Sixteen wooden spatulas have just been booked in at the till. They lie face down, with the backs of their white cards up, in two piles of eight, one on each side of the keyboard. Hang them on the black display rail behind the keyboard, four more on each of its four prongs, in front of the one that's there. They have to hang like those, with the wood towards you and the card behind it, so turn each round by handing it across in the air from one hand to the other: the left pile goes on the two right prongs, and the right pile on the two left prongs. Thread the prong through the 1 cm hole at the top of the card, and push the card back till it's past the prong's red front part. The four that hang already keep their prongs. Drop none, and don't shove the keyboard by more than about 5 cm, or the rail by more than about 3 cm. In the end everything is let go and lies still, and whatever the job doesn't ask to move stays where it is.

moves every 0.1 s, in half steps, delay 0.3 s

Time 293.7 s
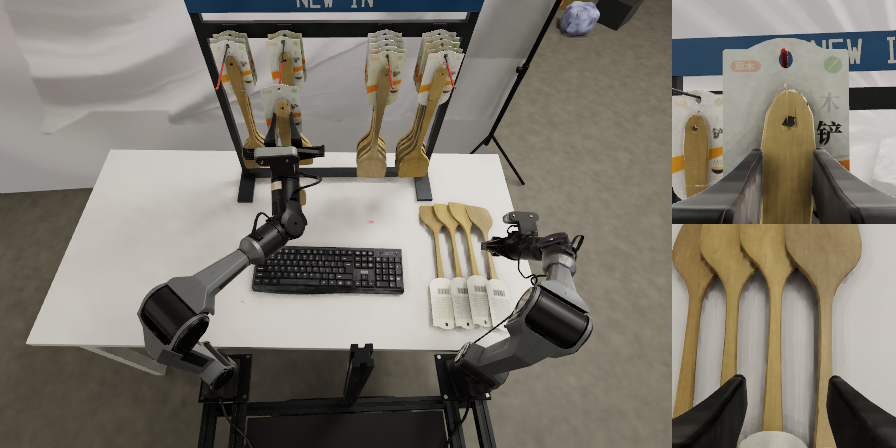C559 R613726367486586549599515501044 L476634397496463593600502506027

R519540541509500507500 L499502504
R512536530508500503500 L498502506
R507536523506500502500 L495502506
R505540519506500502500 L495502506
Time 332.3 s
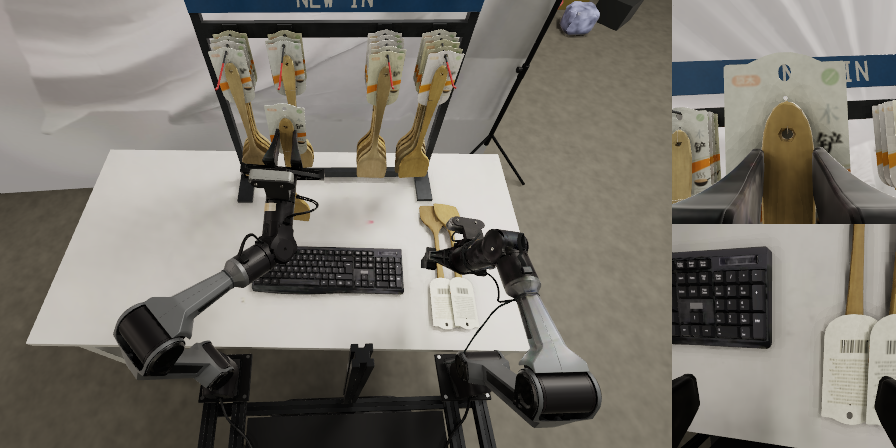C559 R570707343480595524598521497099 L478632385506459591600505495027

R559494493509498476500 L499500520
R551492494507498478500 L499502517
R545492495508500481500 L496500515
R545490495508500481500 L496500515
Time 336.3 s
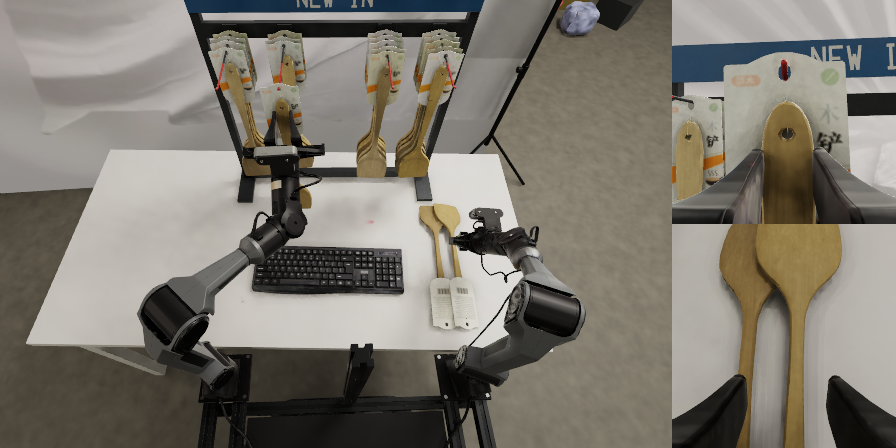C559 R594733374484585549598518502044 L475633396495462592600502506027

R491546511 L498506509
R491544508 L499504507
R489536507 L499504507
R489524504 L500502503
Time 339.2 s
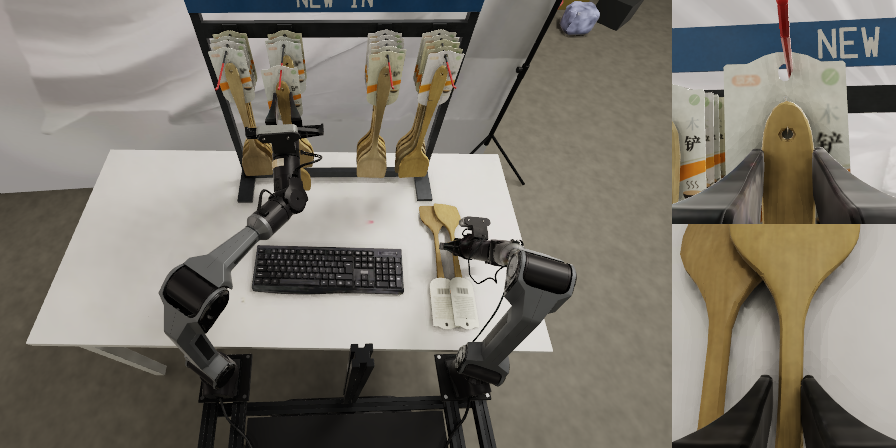C559 R593750379482584552598521501015 L475633413495460592600502506027

R494460495504508508490 L504500559500506500524
R486432489506516518490 L504502534499504502524
R486430489508516516490 L504502511499504502519
R478428480507520521490 L509504505
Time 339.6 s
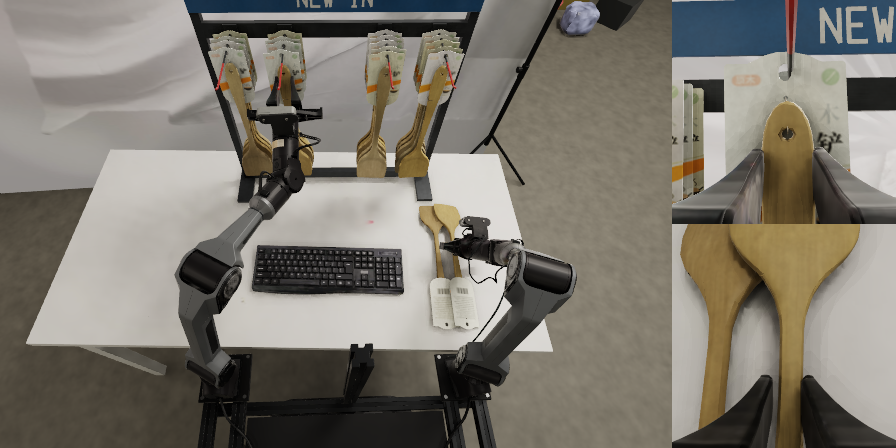C559 R593749379481584551598522500015 L475634426498460591600501502029

R471428472504522524490 L511510506
R474438474503520522490 L509510505
R466442473503518525490 L509512489
R455442467502518527490 L508512473
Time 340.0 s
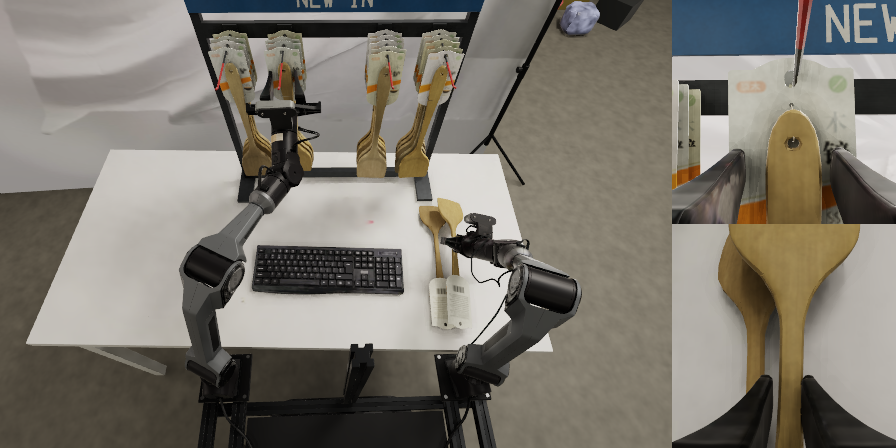C559 R590739377478580555595532492015 L474633428498458591600500502049

R460450470501516524490 L505510471
R454454471500512526490 L507502447500502503500
R447456470499508524490 L513498423503504505500
R438456469499508527490 L518498410505506507500
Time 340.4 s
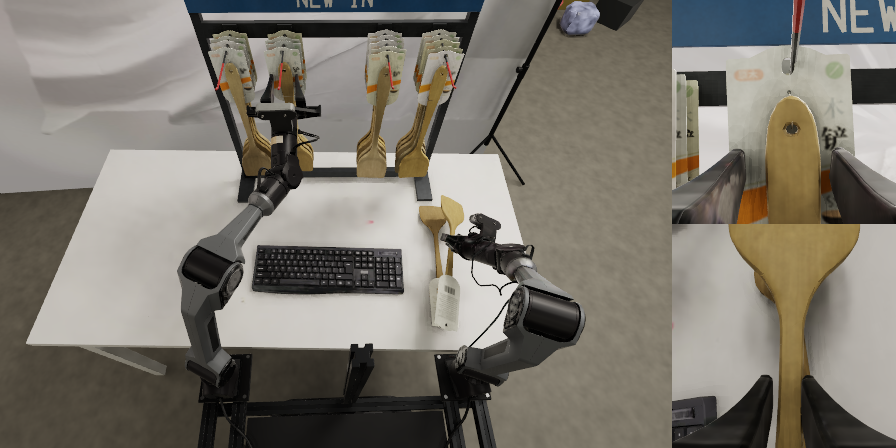C559 R584731372473576559587545482015 L474635427499461592600502501049

R429458467496506527490 L519502405507510513500
R425460469495502529490 L518510407509516517500
R423462472493500528490 L518514410509518520500
R420464475492494527490 L517518411509522520500
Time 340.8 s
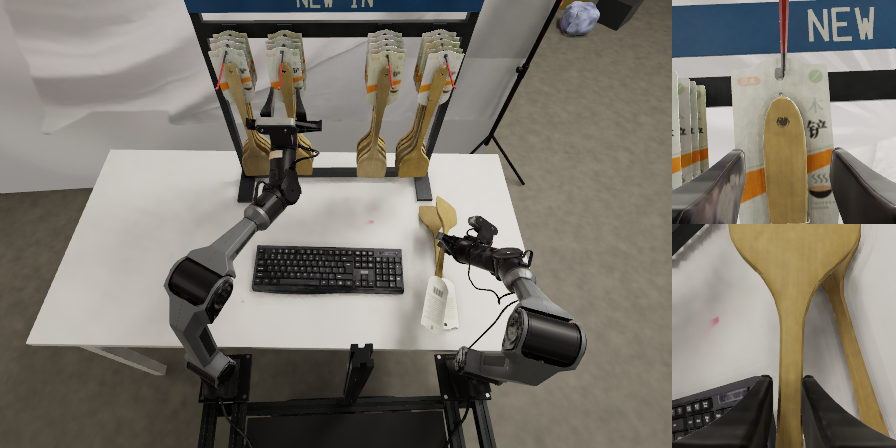C559 R577725368466574559580555477015 L475636418502461592600504500049

R416466477489492527490 L514518409511524522500
R417466480489490524490 L513518410511524522500
R419462486490488523490 L508520409509524520500
R419458492489486520490 L503522410511524519500
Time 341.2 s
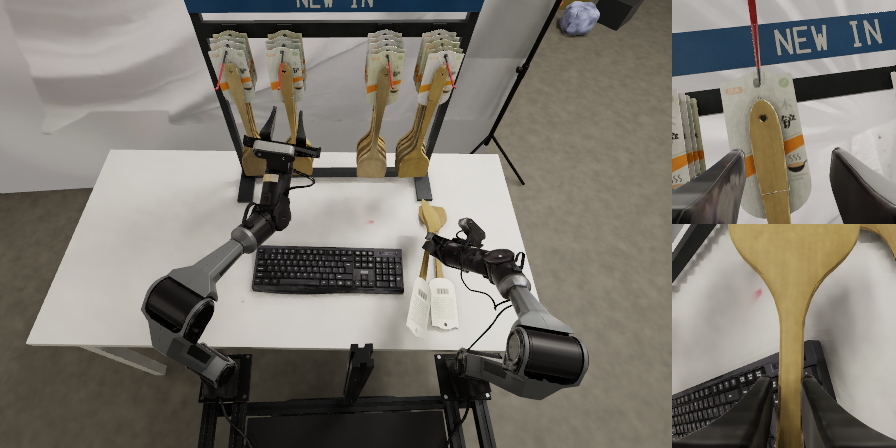C559 R563720362453570554569567473015 L478639403517459590598517489049

R418458496489484520490 L502524407511524519500
R444470499492490514490 L501516434508518512500
R445476502490490513490 L502516433508518512500
R436474503489488514490 L502520427508520512500
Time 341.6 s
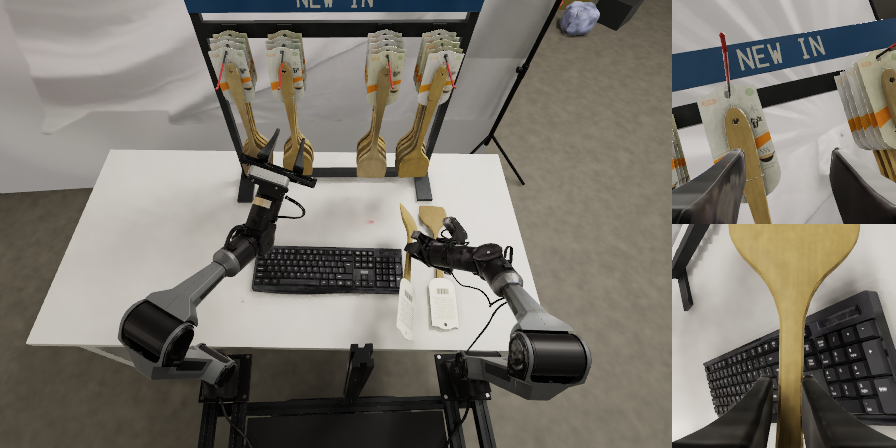C559 R549716359441567545563573473015 L479643388534458584593530477049

R421468503486484517490 L503528413509522515500
R445474502490490513490 L504518437507518511500
R441470504487490513490 L505520435507518513500
R432466505485490516490 L504522427509520515500
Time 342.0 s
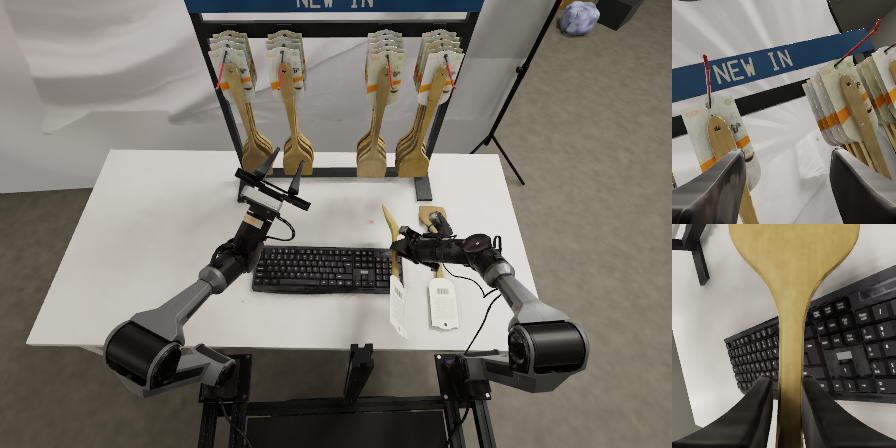C559 R539713359433565535559576472015 L479646377546458578587538469049

R421462506483488518490 L506528415509522517500
R418462504481486518490 L510530411511524519500
R418460506479488519490 L509530408511524519500
R417458505479488519490 L511530406509524520500
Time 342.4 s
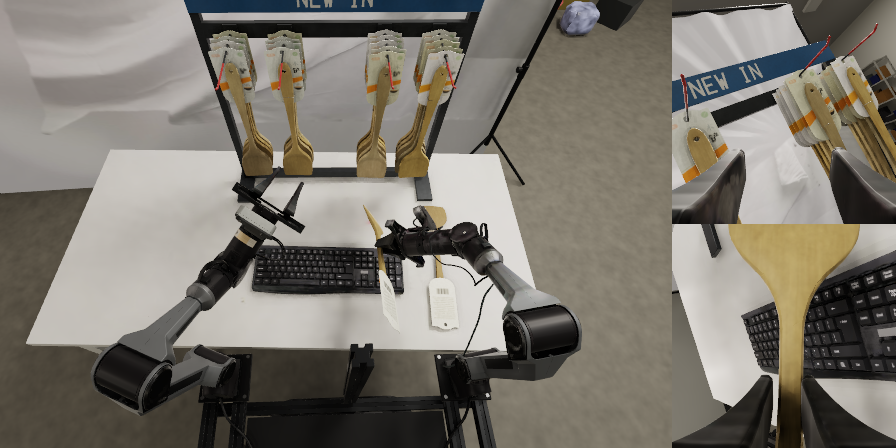C559 R530710359427564527556577470015 L480649368555460573581545463049

R417456505478490521490 L512532405508524519500
R418456504478490521490 L511534406508522519500
R421454503478492521490 L511534406508522519500
R445464502485494516490 L510526433506516512500
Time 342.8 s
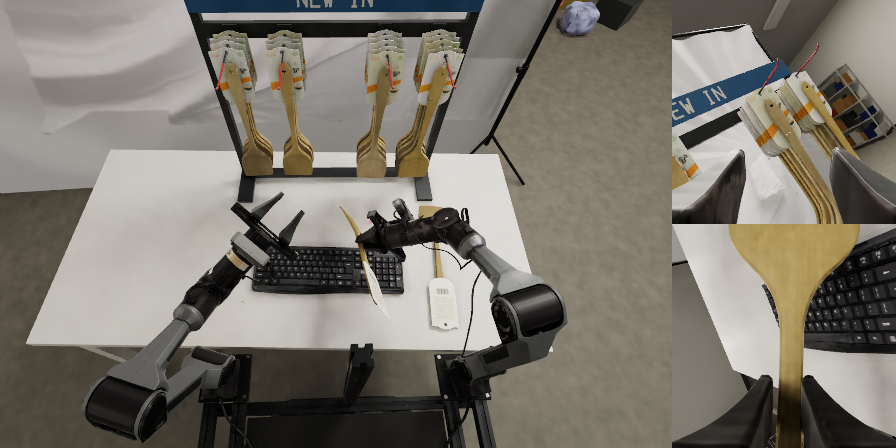C559 R516705359420559511552578465015 L481654352570463561568559457049

R443464501485494516490 L512528433504516511500
R439460500483494518490 L513532429504518514500
R432458499482494519490 L514534424506518515500
R444462499485494516490 L513528439503516512500
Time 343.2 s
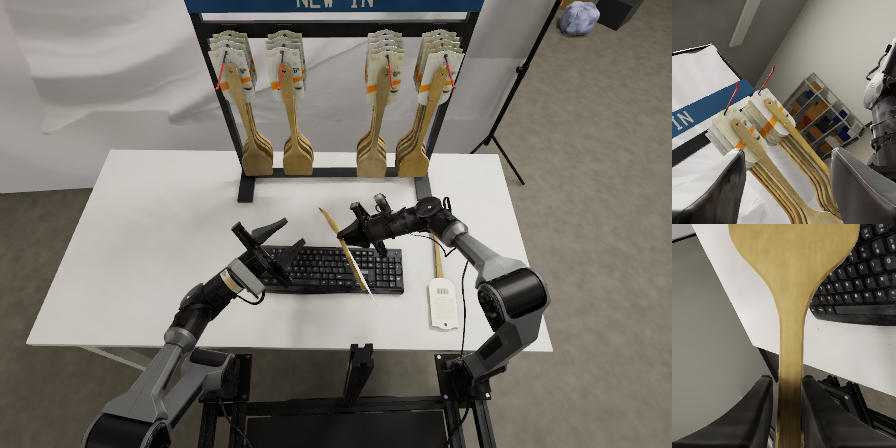C559 R505701359415552501547578458015 L483658339579468552557568454049

R451468497488494516490 L516524457503516510500
R454470497490496515490 L518518471501514508500
R457472496492496514490 L519518479501512506500
R461474497493496512490 L517516485501512506500
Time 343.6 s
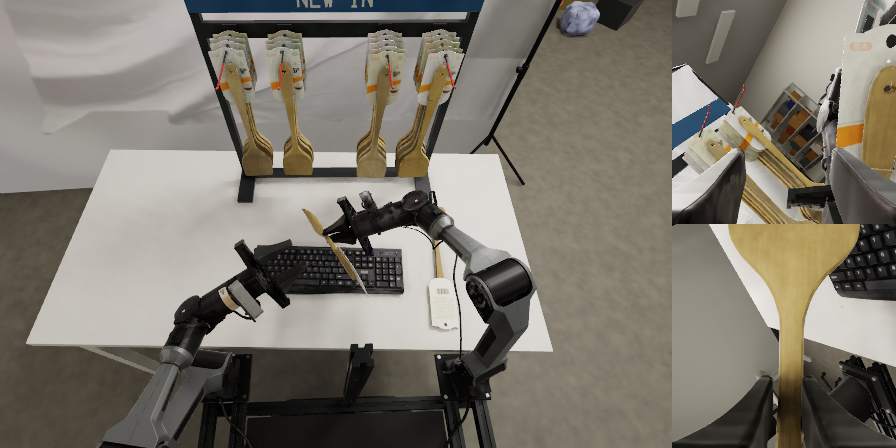C559 R495698359411546493543577453015 L485661329586473543547575453049

R468474498494498511490 L516514490499510504500
R473476499495498509490 L513514490499510504500
R476476499495498509490 L513510490499508504500
R476476499495498509490 L513508490500508503500
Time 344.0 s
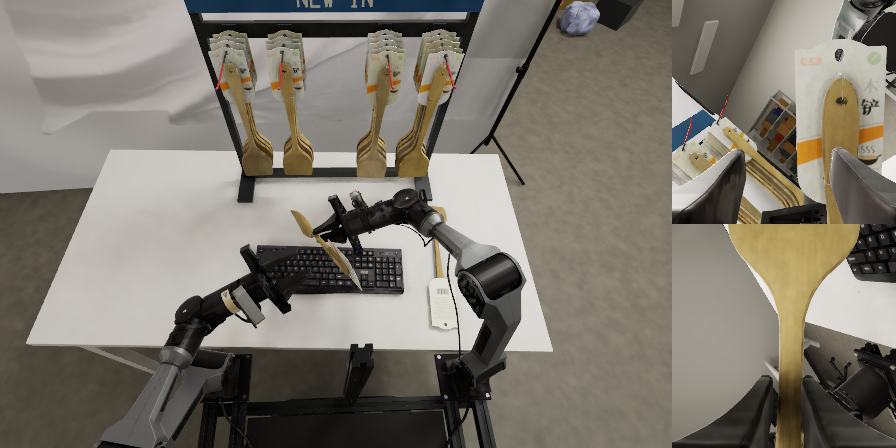C559 R490696359409541489540577450015 L487663326589475538542577452049

R477476497497498510490 L513506490500508503500
R478478498498498509490 L511506493499506502500
R486480499499500507490 L507504498
R490480500 L504504501
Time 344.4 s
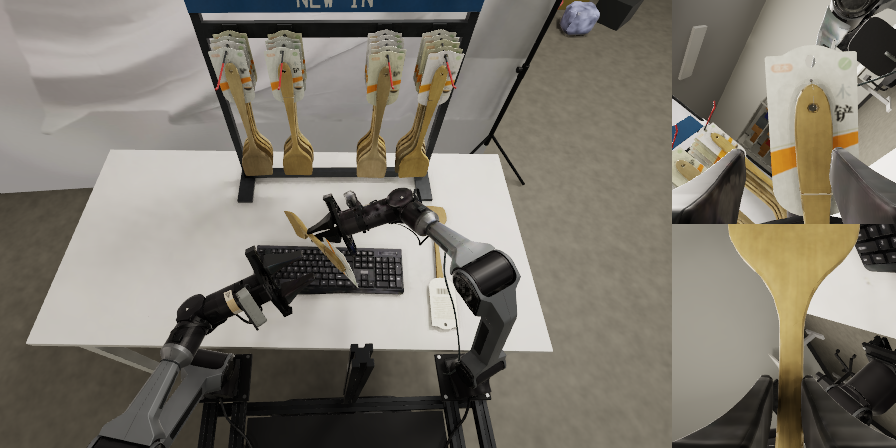C559 R486695358408538487539576448015 L489664324591478534538579451049

R493482499 L502504501
R494482501 L503502500
R494482501
R496482502
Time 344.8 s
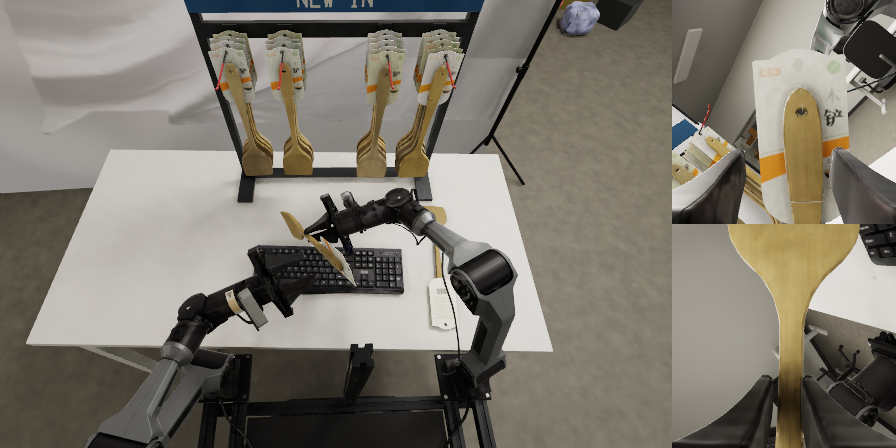C559 R485695358408536486538576448015 L490664324592478533536579451049

R496484502
R496488502
R497490500
R500494500
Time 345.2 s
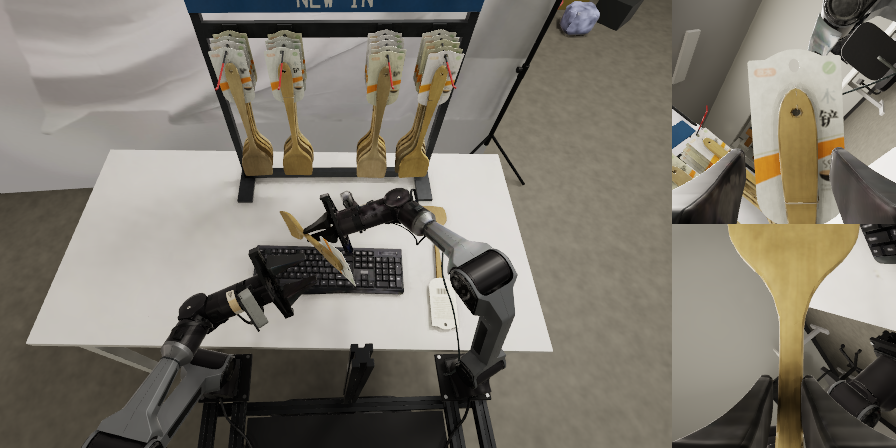C559 R484694358408536486538576447015 L490665323592479532536579450049

hold
hold
hold
L518496504501506496500
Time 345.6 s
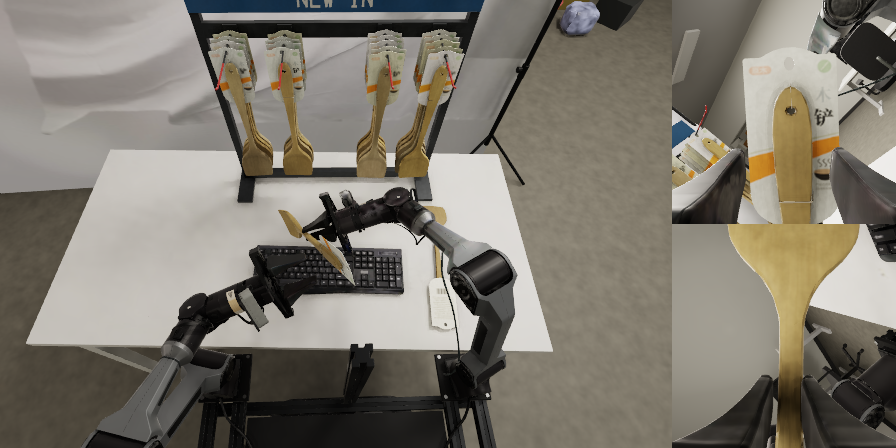C559 R484693358407535486537577447015 L490665323592479532536579450049

L533494506501512493500
L539490508503514492500
L527488508503508492500
L521488509504506495500
L518490507504504495500
L518490507504504495500
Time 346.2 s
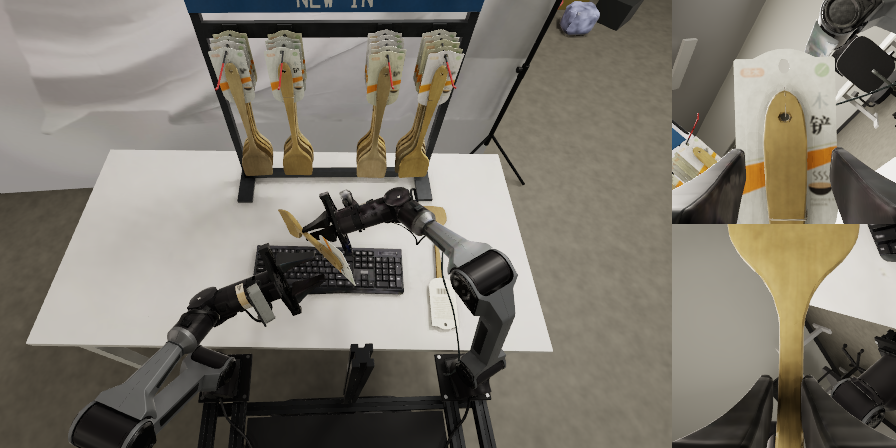C559 R484693358407535486537577448015 L495665325593477527535578447049

L516490505504504495500
L515488504
L510490500
L510490500
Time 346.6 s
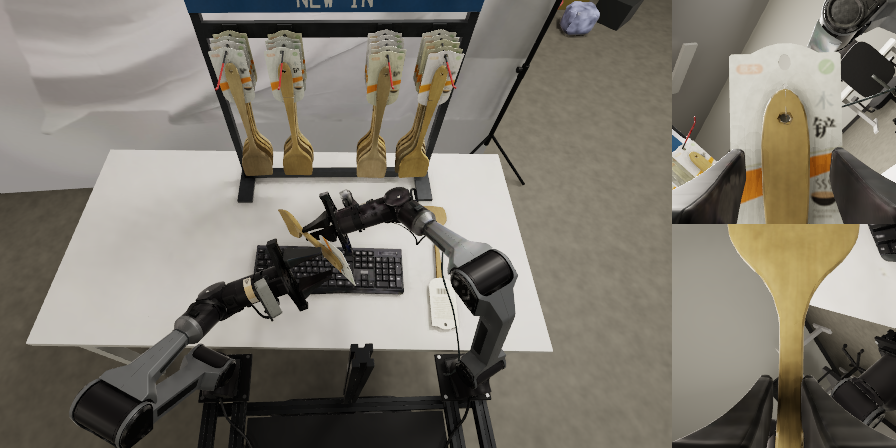C559 R484693358407535486537577448015 L498665327594475525535577447049

L512492504
L510492503
L506494502
L502494501
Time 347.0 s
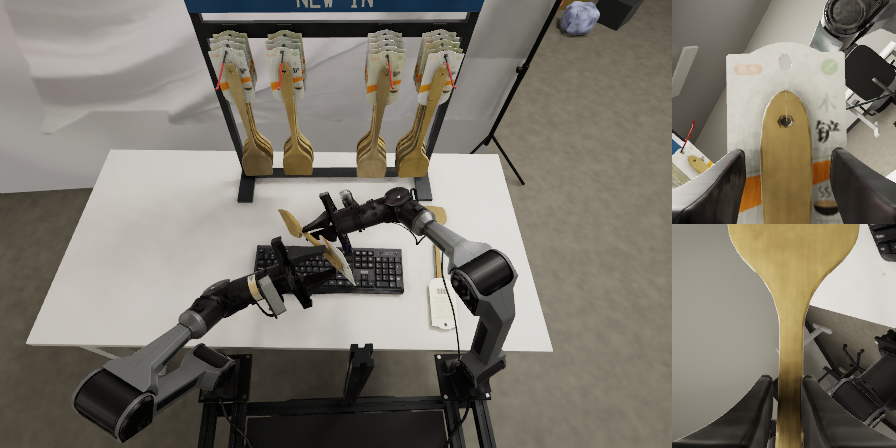C559 R484693358407535486537577448015 L500664327594474524535577447049

L500494500
L498494499
L498494499
L500496500
